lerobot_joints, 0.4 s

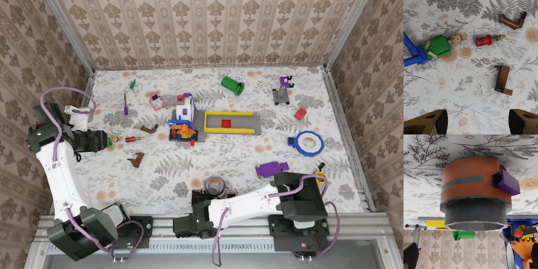R joints 95 105 69 -67 44 -75, 91 -15 90, 71 -9 -70, 10 99 -2, 85. L joints 29 64 69 -71 18 22, 235 372 218, 48 -9 -87, 0 -99 11, 47. Camera -158 1 948, 49 3 -87, 0 -100 -3
{"right_j1.pos": 95.3, "right_j2.pos": 104.5, "right_j3.pos": 69.1, "right_j4.pos": -66.7, "right_j5.pos": 44.4, "right_j6.pos": -74.7, "right_grip.pos": 92, "left_j1.pos": 29.0, "left_j2.pos": 64.2, "left_j3.pos": 68.9, "left_j4.pos": -70.8, "left_j5.pos": 18.1, "left_j6.pos": 22.1, "left_grip.pos": 51}

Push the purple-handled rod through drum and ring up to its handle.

{"right_j1.pos": 94.3, "right_j2.pos": 104.6, "right_j3.pos": 70.0, "right_j4.pos": -67.7, "right_j5.pos": 43.5, "right_j6.pos": -70.5, "right_grip.pos": 93, "left_j1.pos": 29.0, "left_j2.pos": 64.2, "left_j3.pos": 68.9, "left_j4.pos": -70.8, "left_j5.pos": 18.1, "left_j6.pos": 22.1, "left_grip.pos": 51}
